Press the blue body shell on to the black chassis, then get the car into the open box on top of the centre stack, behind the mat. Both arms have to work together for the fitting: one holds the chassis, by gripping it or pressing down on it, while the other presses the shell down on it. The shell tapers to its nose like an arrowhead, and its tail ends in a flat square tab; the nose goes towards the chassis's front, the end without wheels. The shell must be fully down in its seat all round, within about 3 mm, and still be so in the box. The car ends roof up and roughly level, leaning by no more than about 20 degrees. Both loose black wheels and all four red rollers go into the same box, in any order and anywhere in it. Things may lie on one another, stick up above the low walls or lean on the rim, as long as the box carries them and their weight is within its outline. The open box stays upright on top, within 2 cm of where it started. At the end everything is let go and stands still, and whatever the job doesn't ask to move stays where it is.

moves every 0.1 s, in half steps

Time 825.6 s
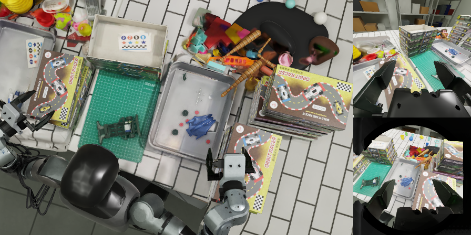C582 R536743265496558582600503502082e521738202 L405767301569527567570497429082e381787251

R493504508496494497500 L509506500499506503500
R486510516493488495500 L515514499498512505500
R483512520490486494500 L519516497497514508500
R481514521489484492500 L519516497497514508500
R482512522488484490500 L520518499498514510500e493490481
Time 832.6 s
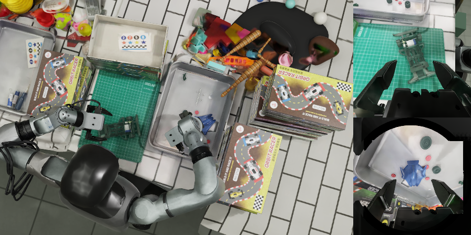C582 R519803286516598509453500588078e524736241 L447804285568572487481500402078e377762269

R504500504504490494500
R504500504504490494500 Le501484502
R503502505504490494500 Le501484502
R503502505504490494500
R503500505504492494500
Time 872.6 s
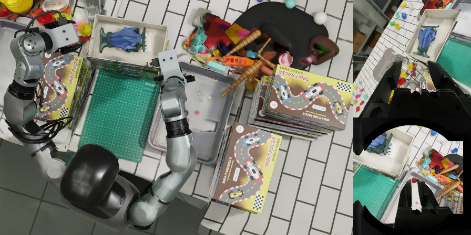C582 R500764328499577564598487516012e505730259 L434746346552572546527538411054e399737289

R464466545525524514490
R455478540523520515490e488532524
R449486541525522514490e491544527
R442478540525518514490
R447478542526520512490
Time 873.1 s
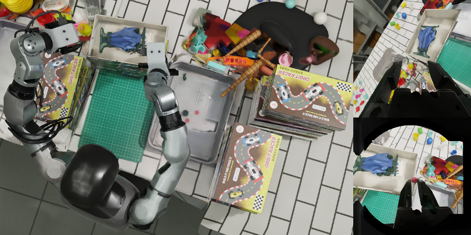C582 R490764337504567574600496498012e501737265 L434746346552572546527538411054e399737289

R442490540525518514490
R445500537521518514490
R465506529514512511490
R479514520505506506490e478528513
R496518515e483526511
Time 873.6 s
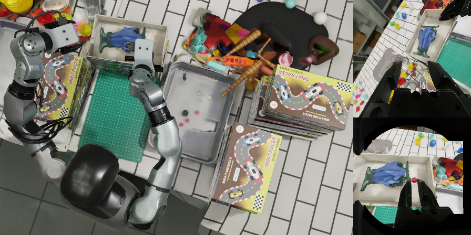C582 R480769343505562579599505490012e496744268 L434746346552572546527538411054e399737289

R502514513
R503500510504502498490
R497500508
R499502507
R497502508502500499490
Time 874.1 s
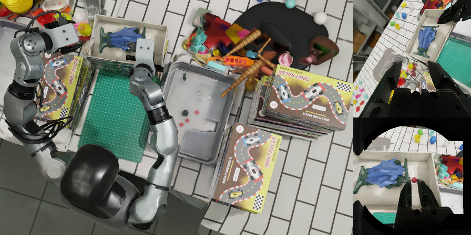C582 R481773344506562578599506488012e495747269 L434746346552572546527538411054e399737289

R497504508
R499506507500500496490
R501496506
R500492504503498496514
R497490504503496496508
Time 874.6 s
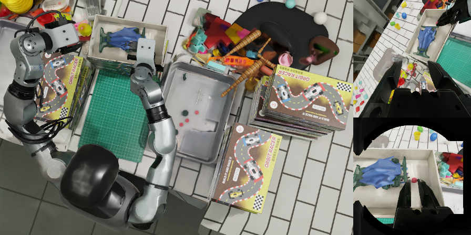C582 R481775345506564577599506487018e493747269 L434746346552572546527538411054e399737289

R495490503504496496500e495504503
R499490503504498494500e495504503
R495486503504498496500
R496488502
R501494502
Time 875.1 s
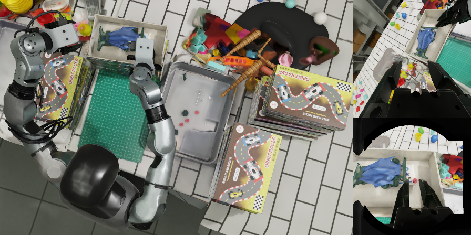C582 R480774345506563577599505488020e493748270 L434746346552572546527538411054e399737289

R500496500
hold
hold
hold
hold
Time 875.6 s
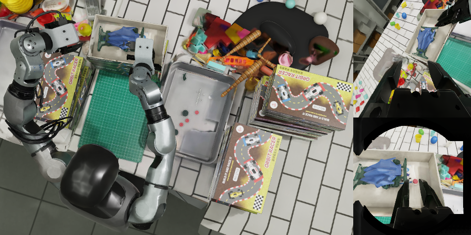C582 R480774345506562578599504489020e493748269 L434746346552572546527538411054e399737289

hold
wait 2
R499482498502500499500
R499464494504500500500
R502438486509500500500
R498420479510498502500
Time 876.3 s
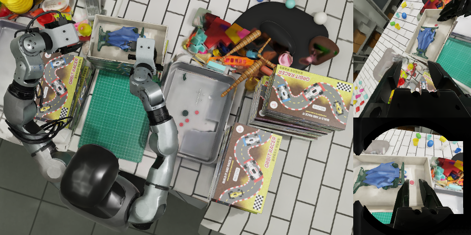C582 R482767344509560580599503487020e495746269 L434746346552572546527538411054e399737289

R517436467503492501505
R537462459494490501505
R544484458490488503500
R546496454487488502506e538506483
R548504453486486503506e538506481
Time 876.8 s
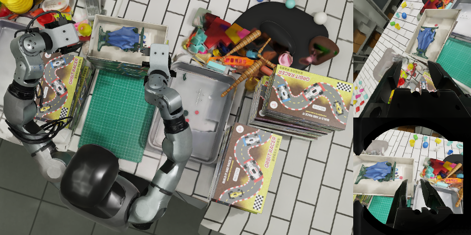C582 R493761335505563578600502492028e505744265 L434746346552572546527538411054e399737289

R553504453487486500500
R551514450485484496500
R539532444480478496500
R530536449479478497500
R526546449478478496500
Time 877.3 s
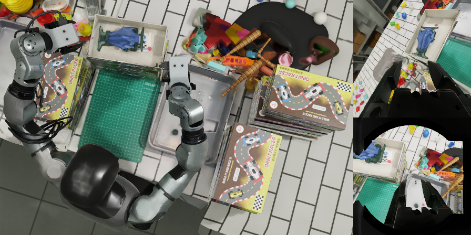C582 R505764324497572570600501503030e514744259 L434746346552572546527538411054e399737289

R516560447475474495500
R511552459479478495500e527496473
R508554458479478493500e524492472
R499562458478474496500
R491554464481476498500
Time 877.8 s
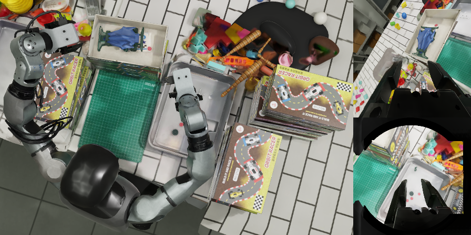C582 R508776314490582556598498521030e519744253 L434746346552572546527538411054e399737289

R503556465482478496500
R504560460480478496500
R509550464482482496500e512492479
R503552465482478496500e509490482
R503562458479476497500
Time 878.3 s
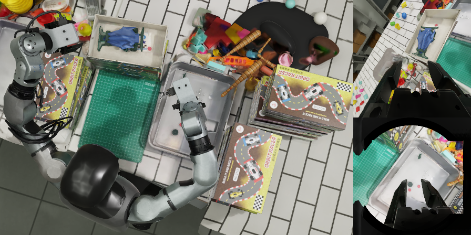C582 R509788305486590542593498536030e522744249 L434746346552572546527538411054e399737289

R500558464481478498500
R507550474487486497500
R503546483490490498500
R504544485493492499500
R504536489495494498500
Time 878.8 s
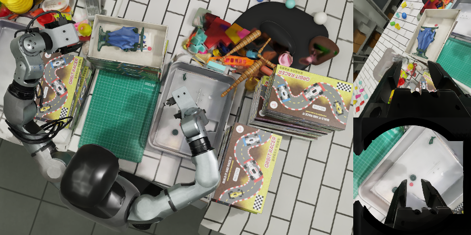C582 R510799299484594531589501546030e524746247 L434746346552572546527538411054e399737289

R501526493496494500500
R502520499
R499520503
R499520503
R499518503
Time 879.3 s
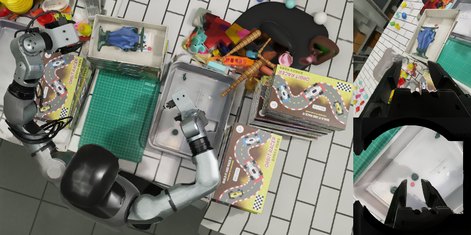C582 R510803298483594528588502548030e524748247 L434746346552572546527538411054e399737289

R500516504
R498516505
R498510505
R500506504
R500502504
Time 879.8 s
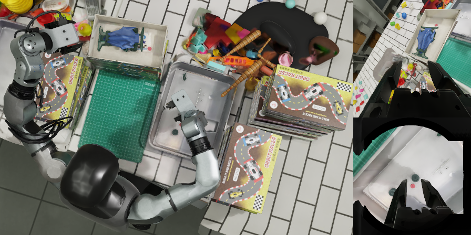C582 R510806298483594528588501548030e524750247 L434746346552572546527538411054e399737289

R500502504
hold
hold
hold
hold
hold
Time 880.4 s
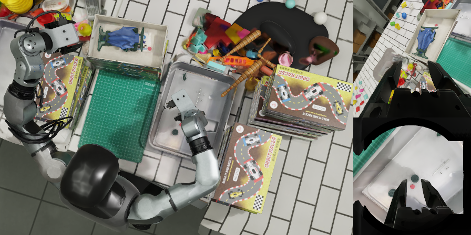C582 R510806299483594529588501548030e524750247 L434746346552572546527538411054e399737289

hold
R502508499
R504516500
R504518500
R504516500
R504518498
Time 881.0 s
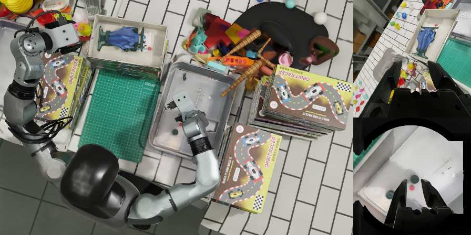C582 R510809299482594529588502548030e524752247 L434746346552572546527538411054e399737289

R504518498
R504512498
R502510499
R502512499
R502510499
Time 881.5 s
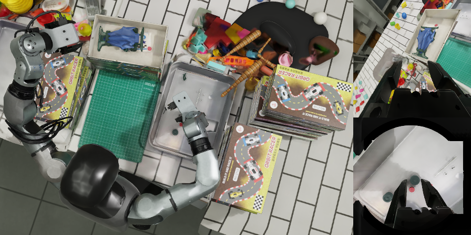C582 R511812298482594529588502548030e524753247 L434746346552572546527538411054e399737289

R502506499
R502502499500500500481
R502502499500500500481
R502502499500500500490
R504502498499500498492
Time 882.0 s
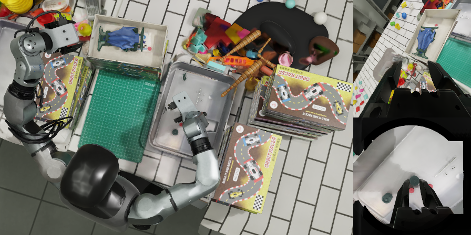C582 R511812299482594529588502548020e524753247 L434746346552572546527538411054e399737289

R501502497499500498492
R501502497500500500492
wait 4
R502478499
R502456499
R495422516504508500490
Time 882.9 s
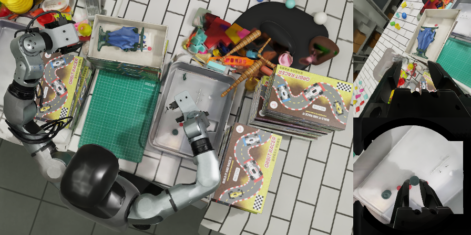C582 R512808299485594530589499546020e524751247 L434746346552572546527538411054e399737289

R486400534512516501490
R482390554517526503490
R482390563521530503490
R482390567524534504490
R483388569524534504490
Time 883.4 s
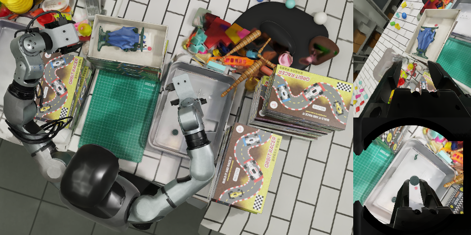C582 R510785311495589546596491527020e518742253 L434746346552572546527538411054e399737289

R480388568524534504490
R484390566524534504490e437438534
R472402565526534507490e430446531
R460412572530534510490
R443448560525526514490
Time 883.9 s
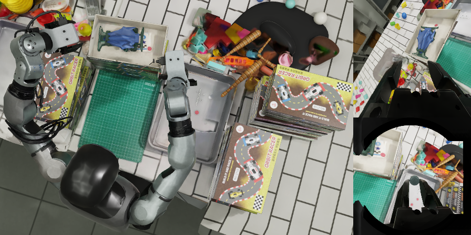C582 R504764327508578562599489501020e505733261 L434746346552572546527538411054e399737289

R433466549524520517490
R422478541522512518490
R412486538523506520490
R412492533521504519490
R418498528518502518490
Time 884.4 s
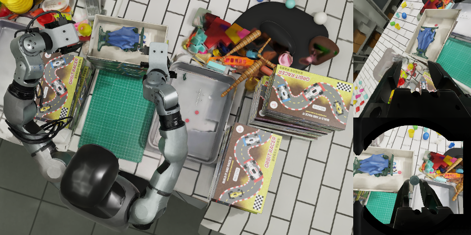C582 R490763335507570571599500490020e500738265 L434746346552572546527538411054e399737289

R434492520515498512490e478532518
R457502517509498509490e479528515
R477510516504500503490
R483514515501500502490
R488516513
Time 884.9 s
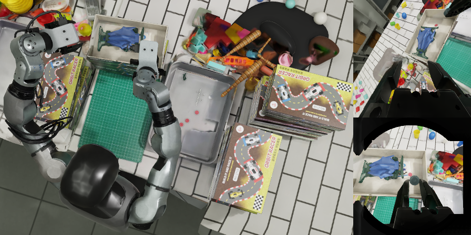C582 R483767338504569573599506489020e496743268 L434746346552572546527538411054e399737289

R487510509
R487510506500496500490
R487508506
R490510507498496501490
R490506507
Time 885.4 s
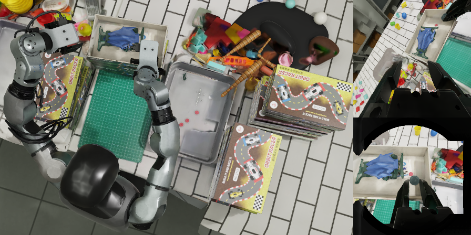C582 R483771339503570571599507489020e495745269 L434746346552572546527538411054e399737289

R492508506
R489500505502496499514
R488498504501496497508e488504504
R490496503
R490490503
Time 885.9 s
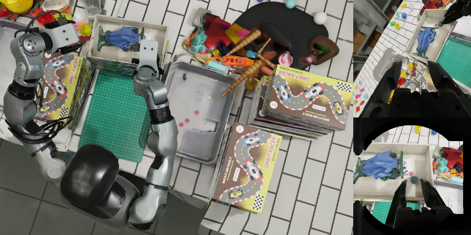C582 R483773340503571571599506489028e494745269 L434746346552572546527538411054e399737289

R492492502
R489494501
R489492501
R492492502
R494496501
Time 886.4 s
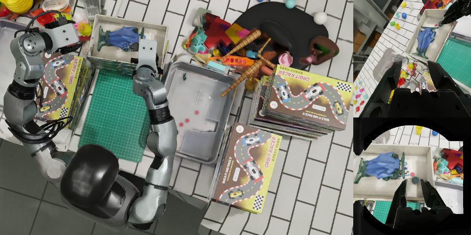C582 R482772340503570571599507490028e494745269 L434746346552572546527538411054e399737289

hold
hold
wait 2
R502482495503502501500
R500462491506502499500
R511440481507498501500
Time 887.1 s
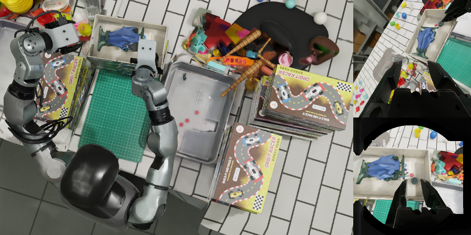C582 R482768339505568573599505489028e495744269 L434746346552572546527538411054e399737289

R526428471508496503500
R548446467501492502500
R554472464495488503500
R567492464489488501500
R566508462486488498495
